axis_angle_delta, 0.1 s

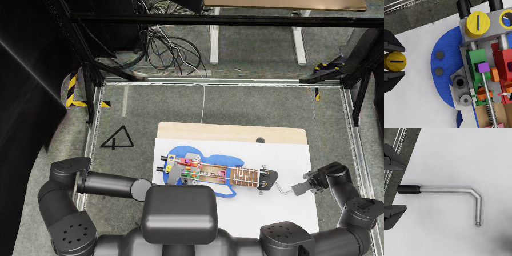R 290 -593 66, 6 -13 -99, 91 42 0, 54. L 192 67 138, 8 -2 -100, -35 -94 -1, 30. Camera 59 -16 1364, 36 -1 -93, 3 -100 2

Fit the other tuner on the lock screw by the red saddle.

right position: 0.0 0.0 0.0; gripper: 5.4
left position: 4.7 -1.5 3.0; rotation: -0.41 -0.88 0.22 15.7; gripper: 0.0
